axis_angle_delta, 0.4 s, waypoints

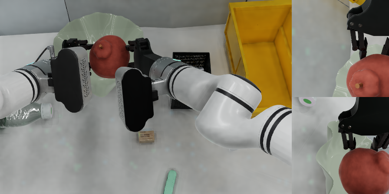R 570 78 95, 69 39 -61, 65 3 76, 29. L 583 167 84, 68 -40 -61, -68 -3 -74, 27. Camera 105 76 760, 49 -3 -87, -5 -100 0

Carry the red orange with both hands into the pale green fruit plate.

right position: -0.3 0.0 -0.8; rotation: -0.69 -0.34 0.64 0.5; gripper: 2.8
left position: -0.7 -0.5 -1.0; rotation: -0.12 0.56 -0.82 0.9; gripper: 2.6
